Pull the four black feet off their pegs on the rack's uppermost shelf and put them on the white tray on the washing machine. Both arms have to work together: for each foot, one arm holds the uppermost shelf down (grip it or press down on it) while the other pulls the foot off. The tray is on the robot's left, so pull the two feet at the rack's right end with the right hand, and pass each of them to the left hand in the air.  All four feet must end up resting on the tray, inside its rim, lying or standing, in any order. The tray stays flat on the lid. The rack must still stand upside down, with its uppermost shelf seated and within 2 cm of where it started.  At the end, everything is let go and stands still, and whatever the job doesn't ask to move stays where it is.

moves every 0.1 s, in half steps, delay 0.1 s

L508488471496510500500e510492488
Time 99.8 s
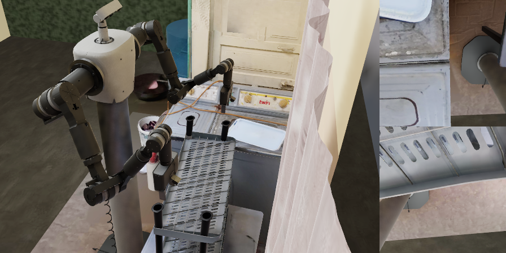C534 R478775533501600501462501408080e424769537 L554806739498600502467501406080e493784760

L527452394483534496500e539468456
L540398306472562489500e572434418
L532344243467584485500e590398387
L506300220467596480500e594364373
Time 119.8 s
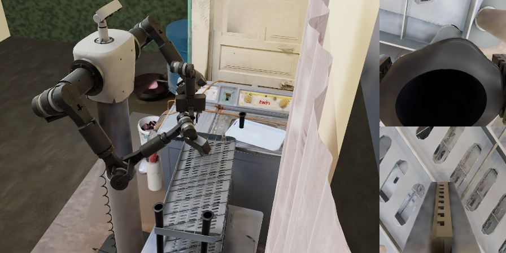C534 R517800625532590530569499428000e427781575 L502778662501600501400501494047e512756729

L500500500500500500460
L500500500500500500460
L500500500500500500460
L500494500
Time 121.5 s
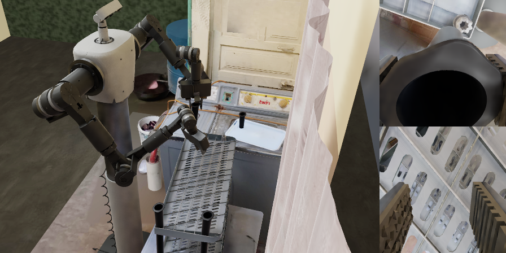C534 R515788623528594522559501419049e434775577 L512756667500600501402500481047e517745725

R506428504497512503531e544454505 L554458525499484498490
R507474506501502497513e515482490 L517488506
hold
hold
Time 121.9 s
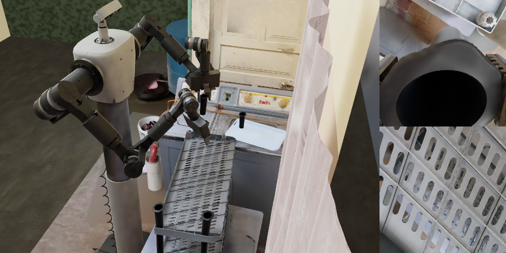C534 R516778624528594520554501416079e441768580 L519751670501600500404501474046e522740730

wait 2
L508512504499498503490e502508510
L529546510497494510490e505526537
L559592527495488515490e507550576
L588634553494480519490e505568611
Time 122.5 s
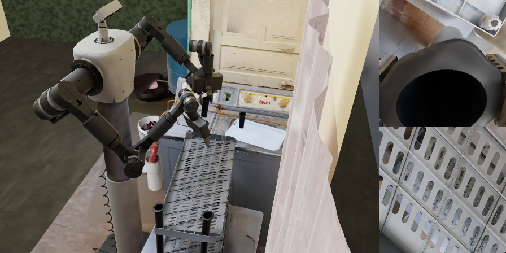C534 R516778624528594520554501416079e441768579 L525760671495600497405494471046e523745739

L611670587496476518490e497578642
L628696625498474511490e486576663
L636712669500472504490e474568681
L632708709504474499490e464552682
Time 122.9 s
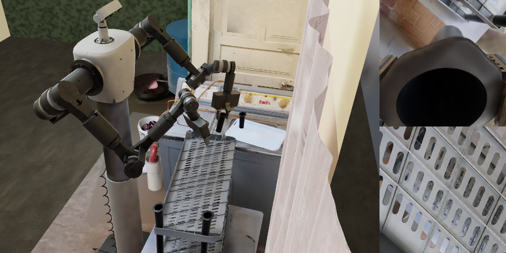C534 R516778624528594520554501416079e441768579 L551799693488599490411484456046e520758769

L617692738510480492490e456534672
L598662750515484488490e454516656
L573620731517488487490e458502629
L548584687515494490490e465494596
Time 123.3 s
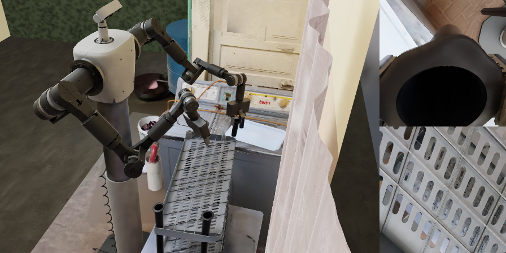C534 R516778624528594520554501416079e441768579 L574832741497600496416495446047e513764798

L523546618511496494490e479494557
L508516550e492496524
L500504513
hold
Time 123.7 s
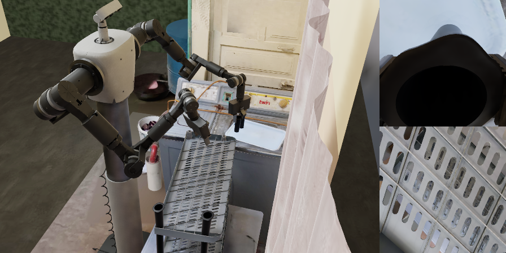C534 R516778624528594520554501416079e441768579 L577838756500600500417500445047e509763808

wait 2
L500508500
L501514502
L500516500
L499518498499502503490
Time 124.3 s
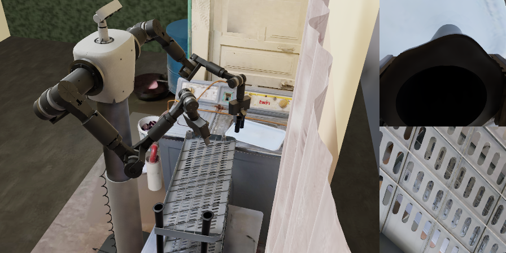C534 R516778624528594520554501416079e441768579 L578840756501600500417501444046e509763808

L499516498
L500512500
L499506498500500500522
L497502499500500500522
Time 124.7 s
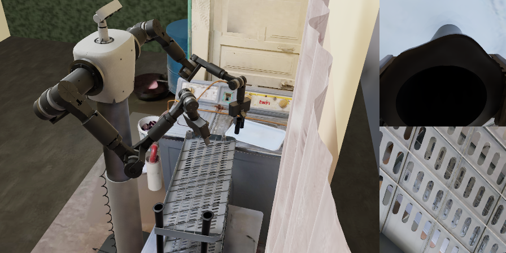C534 R516778624528594520554501416079e441768579 L578842756500600500416500445050e509764808

L499500498500500500517
hold
hold
hold
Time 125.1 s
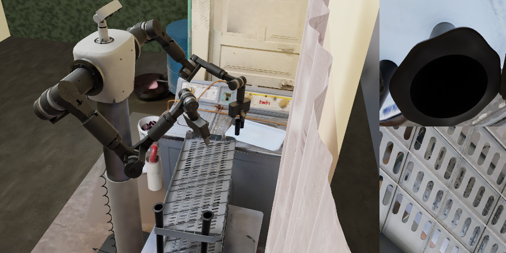C534 R516778624528594520554501416079e441768579 L577843756500600500416500445068e509764808

L500482500
L500464500
L503438501
L503416501
L496422461492504495460
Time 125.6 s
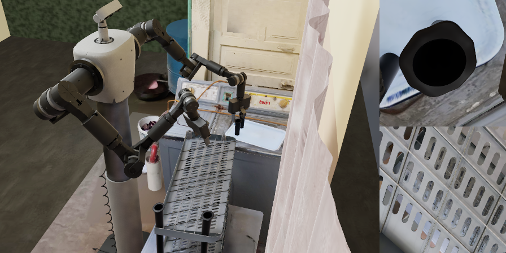C534 R516778624528594520554501416079e441768579 L576831756499600500416499445068e510762809

L488434421482510492460
L479442410480512492460
L478440406480510492469
L480440405478510493484
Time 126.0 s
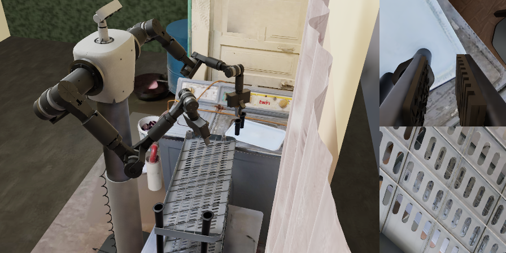C534 R516778624528594520554501416079e441768579 L573818738504599487413497451000e511761808

L480442407478512493500
L478440408480512492500
L478440406480510492500
L478440406478510493500
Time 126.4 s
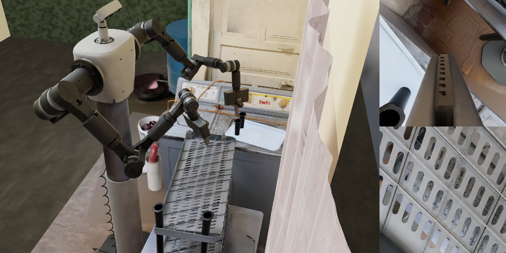C534 R516778624528594520554501416079e441768579 L569805719508596471409495459000e512763803

L478440406478512493500
L478440406481512494500
L478440406481510494500
L479438403478510493500
